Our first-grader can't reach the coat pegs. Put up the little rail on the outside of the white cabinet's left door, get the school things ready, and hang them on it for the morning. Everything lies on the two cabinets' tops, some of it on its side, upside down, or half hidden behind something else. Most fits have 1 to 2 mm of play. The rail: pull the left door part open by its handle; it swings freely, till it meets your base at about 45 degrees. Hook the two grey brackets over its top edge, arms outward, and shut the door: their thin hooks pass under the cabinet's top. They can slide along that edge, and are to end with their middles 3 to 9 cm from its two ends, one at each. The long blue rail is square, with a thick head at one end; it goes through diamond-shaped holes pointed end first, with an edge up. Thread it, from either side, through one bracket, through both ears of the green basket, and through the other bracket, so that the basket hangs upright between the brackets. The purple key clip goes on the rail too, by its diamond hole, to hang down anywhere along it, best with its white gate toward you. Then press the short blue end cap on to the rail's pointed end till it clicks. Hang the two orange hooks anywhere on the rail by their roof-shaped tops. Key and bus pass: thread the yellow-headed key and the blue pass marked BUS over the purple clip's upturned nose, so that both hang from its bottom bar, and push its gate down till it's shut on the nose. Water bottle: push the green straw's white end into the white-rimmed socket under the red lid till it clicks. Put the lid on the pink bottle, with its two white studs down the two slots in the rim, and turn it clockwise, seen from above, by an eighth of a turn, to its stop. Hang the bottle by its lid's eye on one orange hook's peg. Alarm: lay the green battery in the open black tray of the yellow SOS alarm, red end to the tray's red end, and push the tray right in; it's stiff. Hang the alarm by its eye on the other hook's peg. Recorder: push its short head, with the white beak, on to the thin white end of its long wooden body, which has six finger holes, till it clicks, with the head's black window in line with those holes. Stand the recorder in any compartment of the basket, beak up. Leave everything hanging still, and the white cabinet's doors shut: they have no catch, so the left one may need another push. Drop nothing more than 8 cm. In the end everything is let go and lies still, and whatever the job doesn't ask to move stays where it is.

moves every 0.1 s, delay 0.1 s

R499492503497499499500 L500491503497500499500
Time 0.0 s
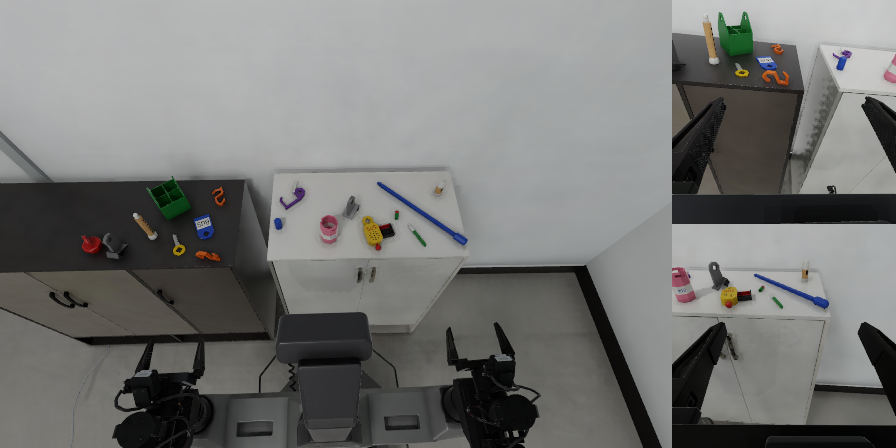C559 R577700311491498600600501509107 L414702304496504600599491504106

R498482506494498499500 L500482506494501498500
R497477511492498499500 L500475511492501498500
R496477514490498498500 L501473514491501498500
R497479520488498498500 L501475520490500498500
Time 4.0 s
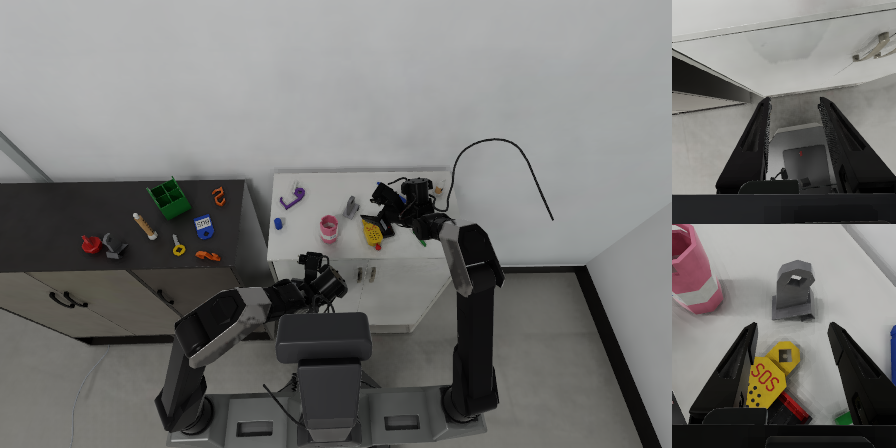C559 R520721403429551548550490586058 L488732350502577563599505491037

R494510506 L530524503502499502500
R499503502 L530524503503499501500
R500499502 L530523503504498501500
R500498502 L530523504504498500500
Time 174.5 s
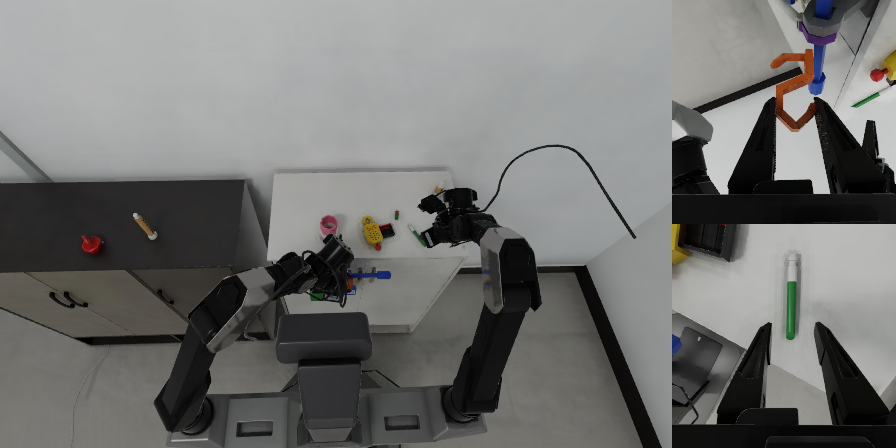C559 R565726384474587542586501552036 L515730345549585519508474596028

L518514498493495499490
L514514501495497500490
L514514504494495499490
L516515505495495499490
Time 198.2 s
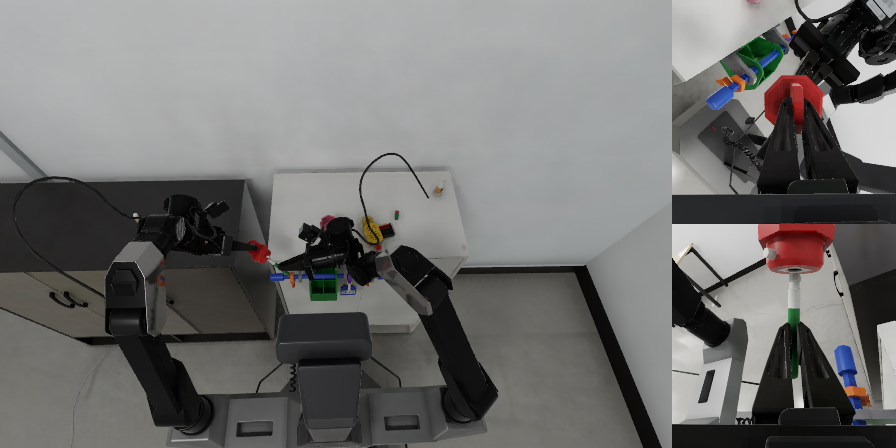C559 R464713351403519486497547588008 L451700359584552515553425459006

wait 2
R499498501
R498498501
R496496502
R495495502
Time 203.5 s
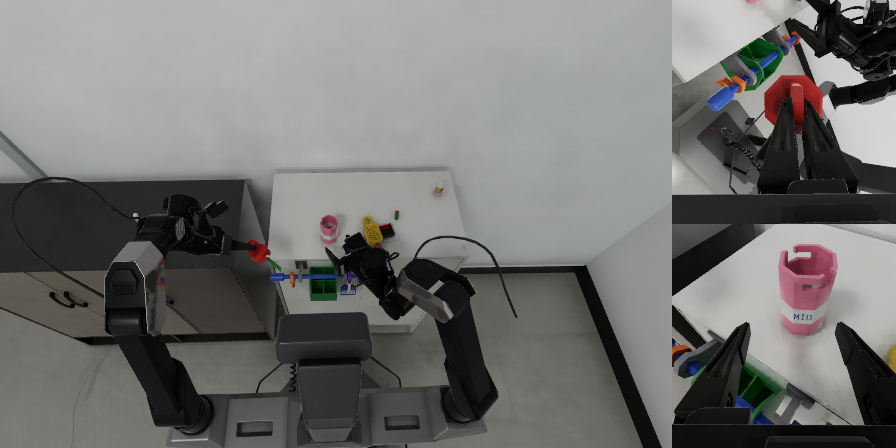C559 R502723375445528579582502557070 L451700359584551515553425459006

R498506507501502499500
R499505508501502499500
R500504508501503499500
R500504508
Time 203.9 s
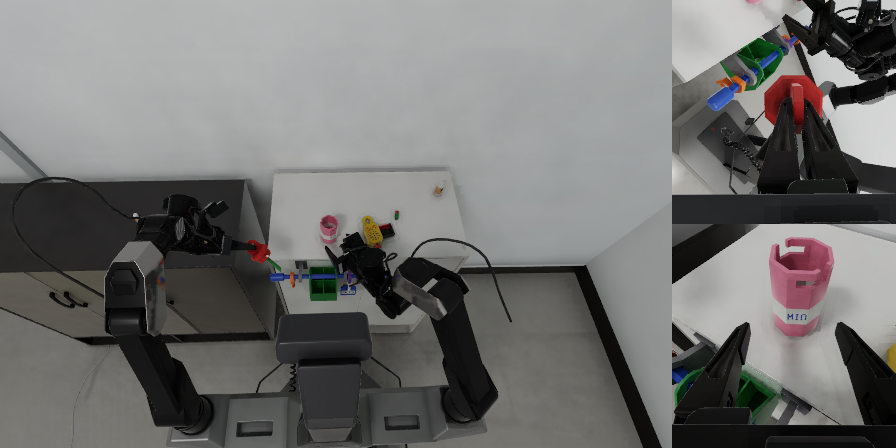C559 R501725378448527581584501554070 L451700359584551515553425459006

R500504507500502499500
R500503505
R500502502
hold
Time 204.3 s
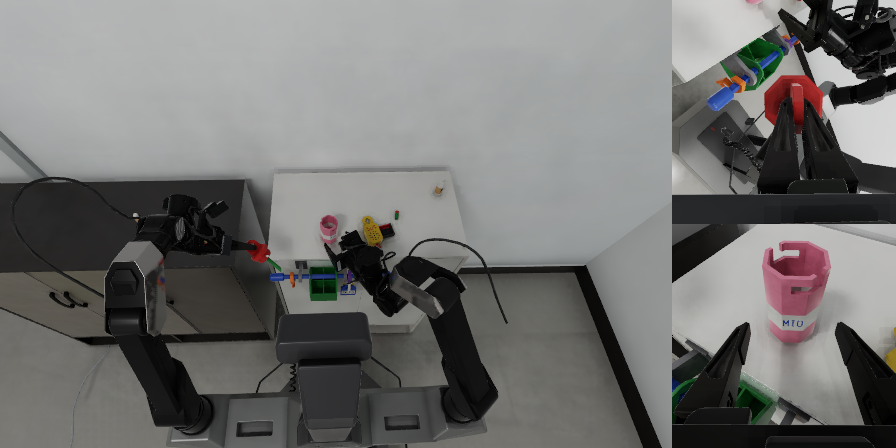C559 R501725380449527582585500553070 L451700359584551515553425459006

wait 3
R494505510501502500500
R488508520501503500500
R488511521
R491510518499501499500
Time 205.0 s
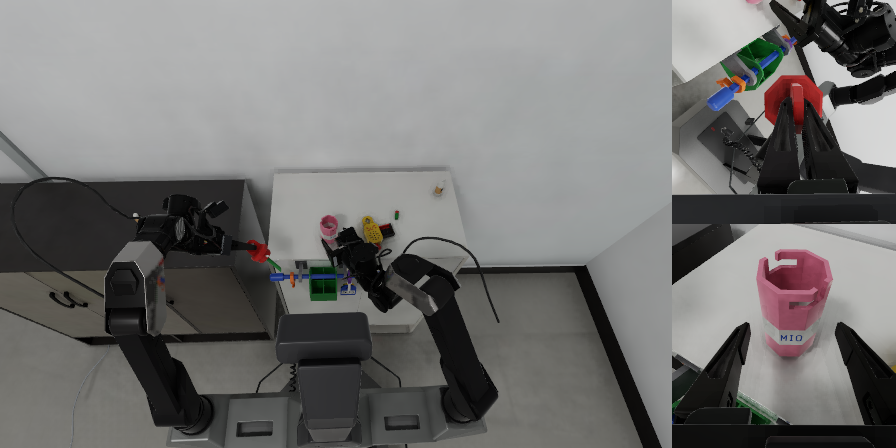C559 R497727385451526583586500551070 L451700359584551515553425459006

R493508515
R494506515
R497504509500500500460
R500503504500500500460
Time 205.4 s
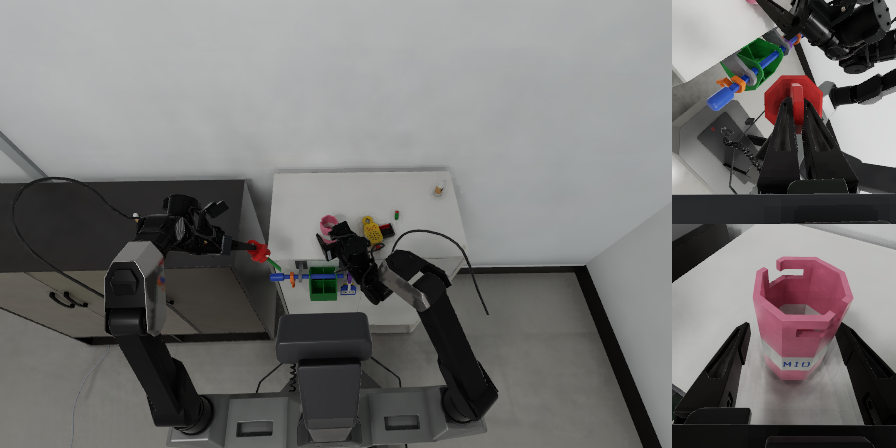C559 R495729390452527584587499550052 L451700359584551515553425459006

R501501501500500500460
R501501501500500500460
R501501501500500500460
R501501501500500500460
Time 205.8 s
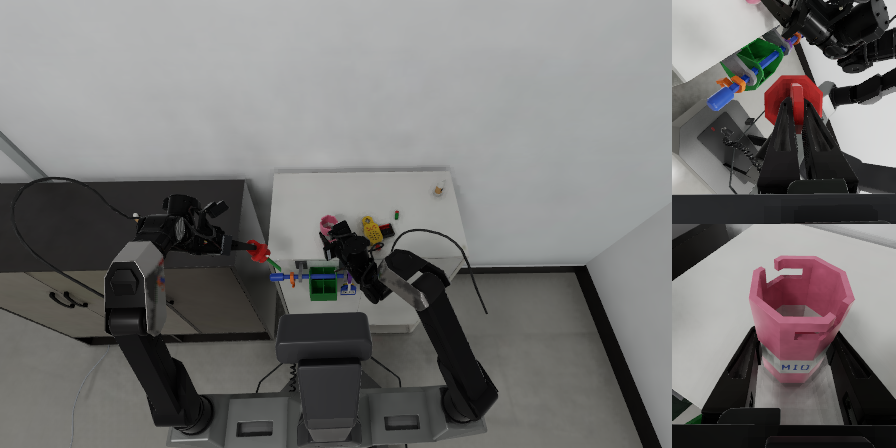C559 R495729390452527584587499550048 L451700359584551515553425459006

R501489499
R501476497
R501467497
R500459498503500502490
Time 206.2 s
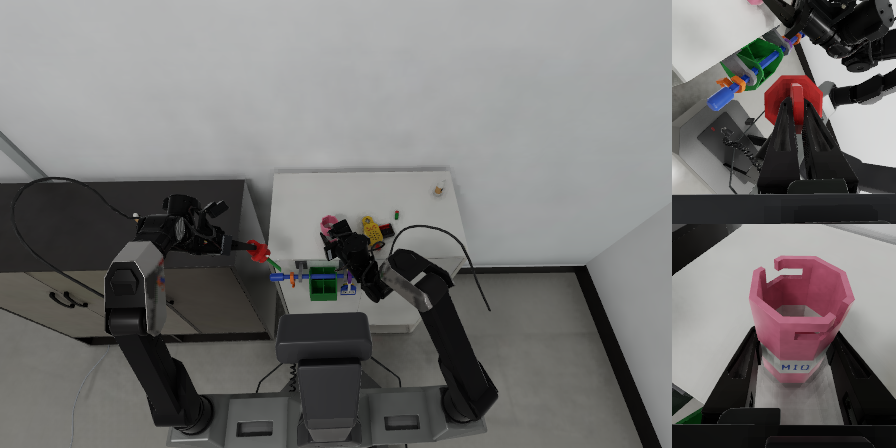C559 R496726389453530583586499550048 L451700359584551515553425459006

R500469499503500502490
R499482499
R499492499
R498495499
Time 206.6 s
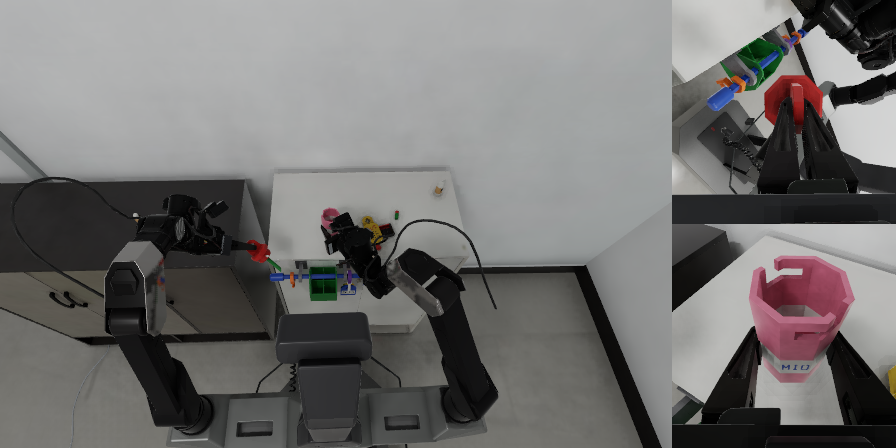C559 R496719389452528583587499550048 L451700359584551515553425459006

R498495499
R498495499
R499496499
R499497499
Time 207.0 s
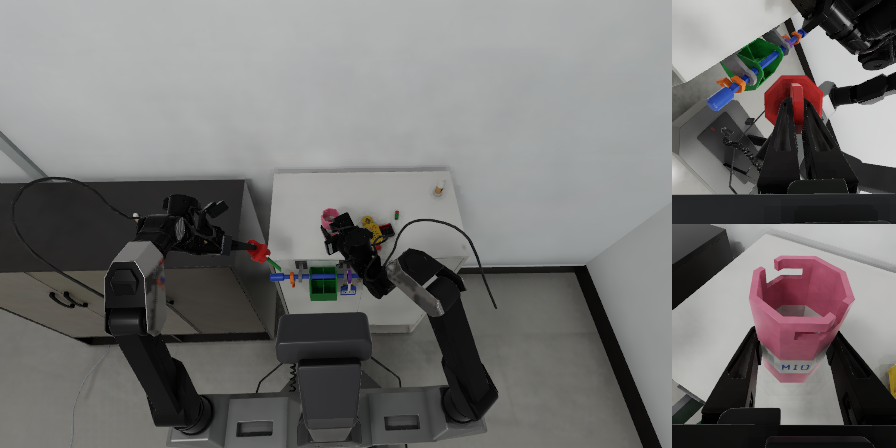C559 R496719389452528583587499550048 L451700359584551515553425459006

R499498500
hold
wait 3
R501498496499497494490 L503499496507504500495
R502497493498494486490 L506496493515507500495
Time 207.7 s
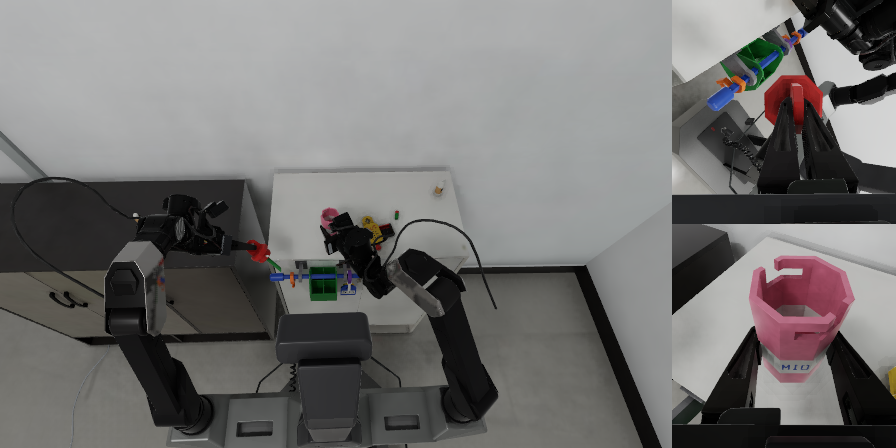C559 R496719388452531582585493552048 L451700359584551516552429453006

R502493491498493484490 L508495490518509500495
R502490491499492485490 L509493488518509500495
R502491491499491485490 L508495488518509500495
R502493491499491485490 L508495489518509500495
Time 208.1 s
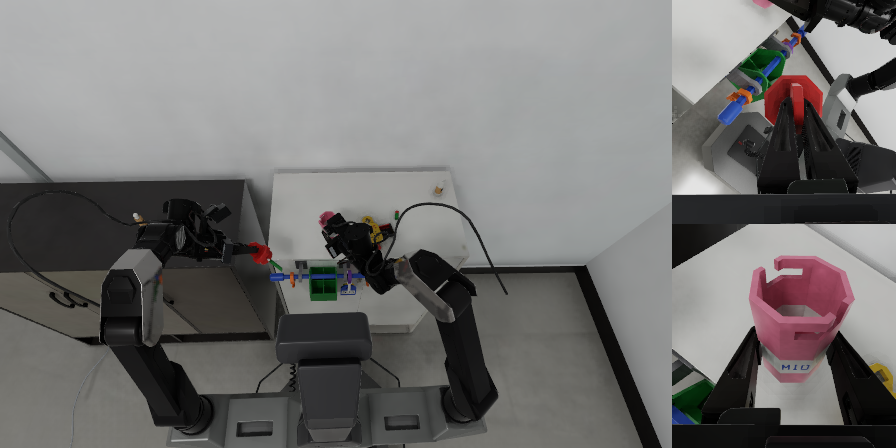C559 R497717384451544576574474562048 L453699356586548519546445431006

R502493491498491486490 L508495489518509500495
R502494490498490486490 L508495489518509500495
R502493490498490486490 L508495489518509500495
R502494490498490486490 L508495489518509500495
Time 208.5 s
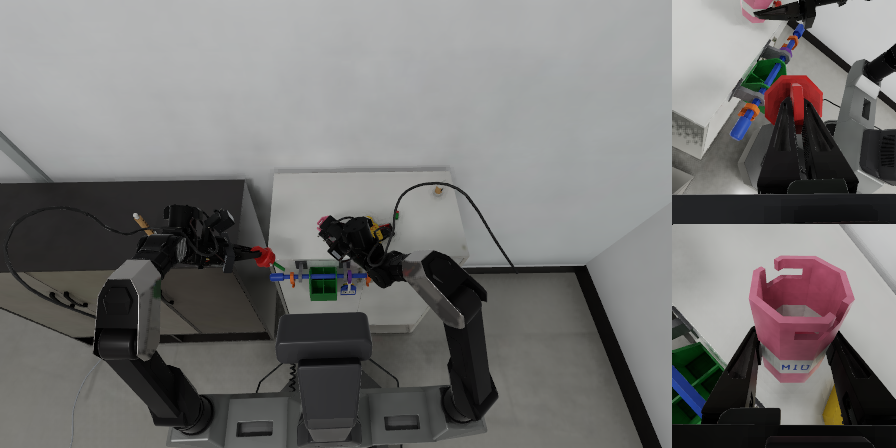C559 R498717380452556568557461572048 L456697353587545521538466414006

R502493491498489486490 L508495489518509500495
R502494490498488487490 L508494489518509500495
R502494490498488487490 L508495489518509500495
R502496490497488487490 L508495489518508500495
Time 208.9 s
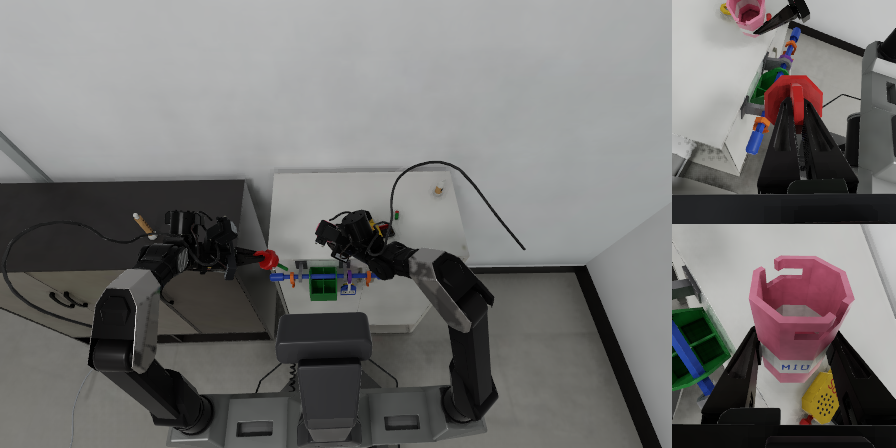C559 R499715377453565560538454580048 L458695350589541521529487405006

R502497490497487488490 L508495489518508500495
R502498490497487488490 L508495488519509500495
R503498490496487488490 L508495488518509500495
R502497490496487489490 L508495489518508500495
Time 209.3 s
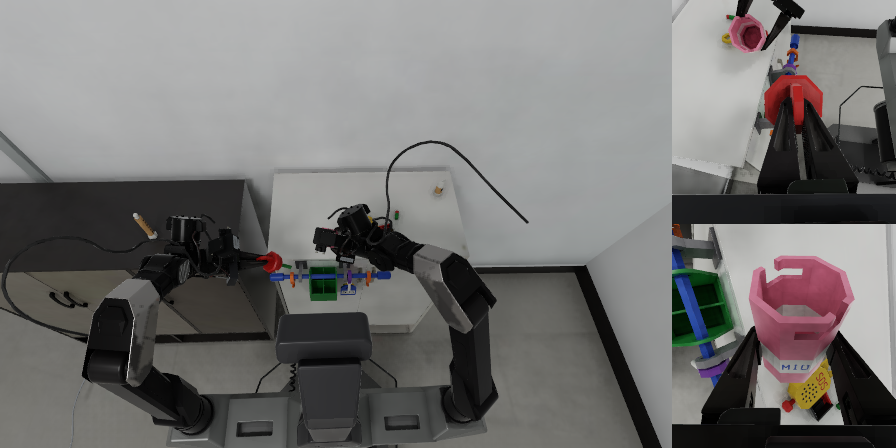C559 R500713372456576547510452587048 L461693346590537521517516403006

R502498491496486489490 L508495489518508500495
R503500490495486489490 L508495489519508499495
R503500490495486490490 L507495489519508499495
R503500490495485490490 L507495488519508500495
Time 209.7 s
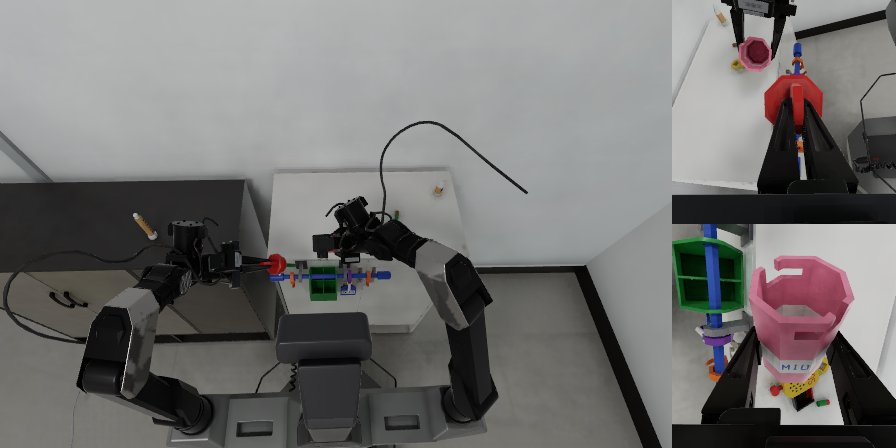C559 R501712367459584535483456588048 L464692343592532521506541409006

R502500490495485490490 L507495488518508500495
R502500490495485491490 L508495489518508499495
R496499488495488493490 L507496490518508499495
R492497488496491495490 L506497490516507500495
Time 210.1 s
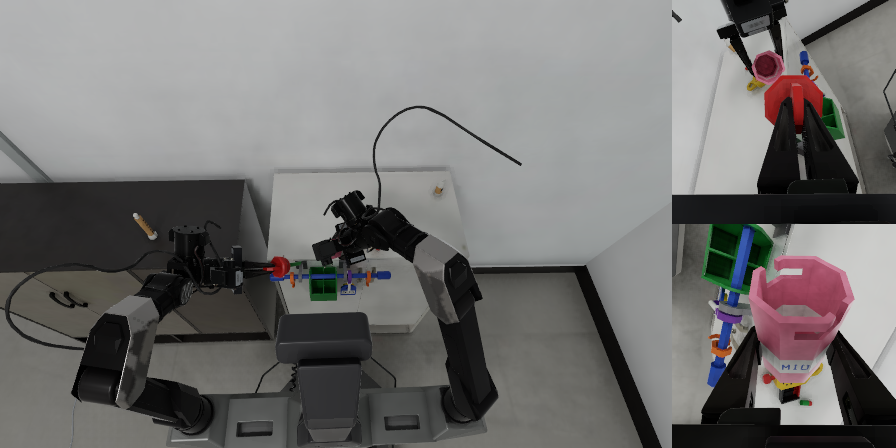C559 R502710363463590524464462585048 L466690340594528520498561421006

R490498489497493497490 L505497492511505500495
R494501493498497499490 L506496491513505499495
R498503498 L507496491517507499495
R500503499 L505497492511505499495
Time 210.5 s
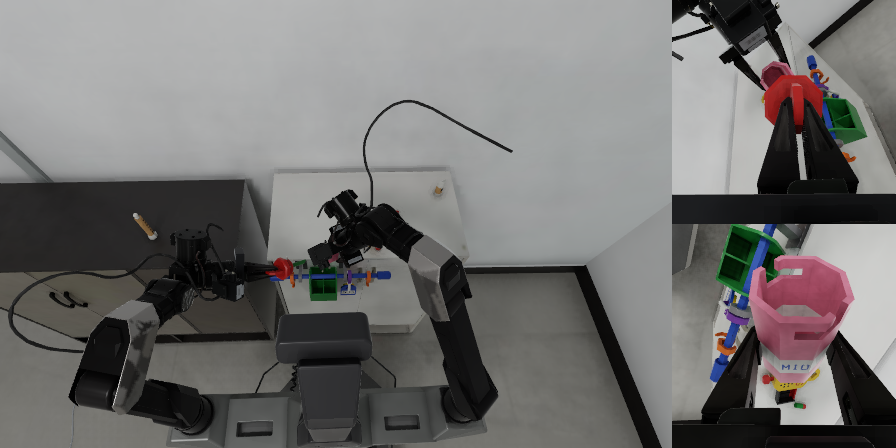C559 R499709361464591521458464583048 L468689338595525518492576436006

R501503499 L506500496505503499495
R500503499 L507501498505502500495
R501503499 L508503499505502500495
R501502499 L508504500505502500495
